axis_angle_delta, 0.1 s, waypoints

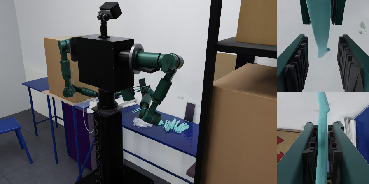R 393 69 284, 72 64 -28, -7 -33 -94, 10. L 413 97 271, 69 -70 20, -7 -34 -94, 25. Camera -1037 -1085 920, 72 60 -34, 64 -77 0

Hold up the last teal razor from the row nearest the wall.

right position: -0.1 0.0 -0.1; gripper: 0.4
left position: 0.0 -0.1 0.0; rotation: -0.49 -0.57 -0.66 0.2; gripper: 2.6
